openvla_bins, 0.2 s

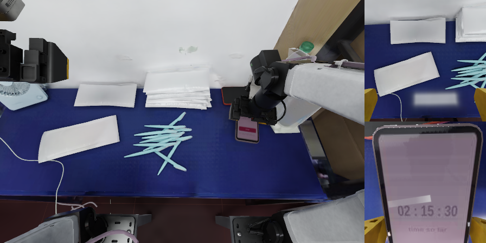R 217 -10 560, 3 33 94, 99 15 -9, 74. L -267 -91 299, 1 -2 100, 100 3 -1, 94. Camera 549, -1 -46 -89

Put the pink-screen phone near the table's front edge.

116 138 120 129 127 125 180 128 128 128 128 128 128 255
